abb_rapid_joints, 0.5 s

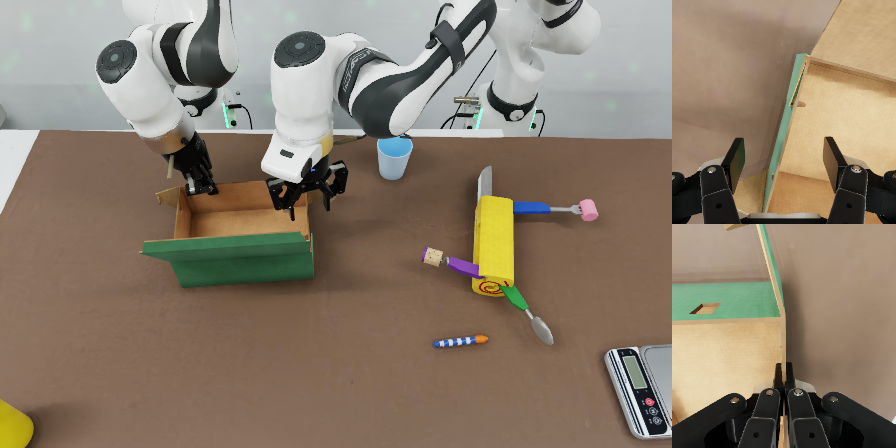R joints -34 -23 42 -147 33 121 73, 385 -289 87, -10 21 -97, -99 -8 8, 4. L joints -28 26 -29 -89 15 113 -76, 469 -88 131, 2 0 -100, 34 -94 1, 65. Camera 1064 -33 896, -59 -1 -81, -1 100 0
T_ROB_R: MoveAbsJ [-33.7,-22.9,41.7,-147.0,33.5,120.5,72.8], vmax, fine, tool0;
T_ROB_R: g_MoveTo 3.9;
T_ROB_L: MoveAbsJ [-27.7,26.2,-28.8,-88.9,15.3,112.8,-75.7], vmax, fine, tool0;
T_ROB_L: g_MoveTo 64.5;

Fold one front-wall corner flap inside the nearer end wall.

T_ROB_R: MoveAbsJ [-33.8,-22.9,41.7,-147.4,33.5,120.4,73.0], vmax, fine, tool0;
T_ROB_R: g_MoveTo 0.0;
T_ROB_L: MoveAbsJ [-29.4,22.6,-28.9,-92.0,5.0,106.9,-99.2], vmax, fine, tool0;
T_ROB_L: g_MoveTo 82.6;
